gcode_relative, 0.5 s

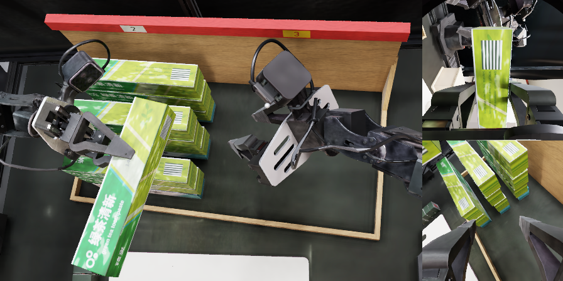R 192 -119 218, 28 77 -57, 79 -52 -32, 52. L 137 19 290, -26 -97 -1, 0 -1 100, 33. Camera -17 -214 850, 29 22 -93, 6 -98 -21

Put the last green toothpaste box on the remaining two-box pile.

T1 G91 G1 X13.2 Y-44.3 Z19.7 A-7.9 B-12.2 C22.0 S52.9
T2 G91 G1 X-0.4 Y0.1 Z0.5 A-0.1 B-0.1 C0.0 S22.7
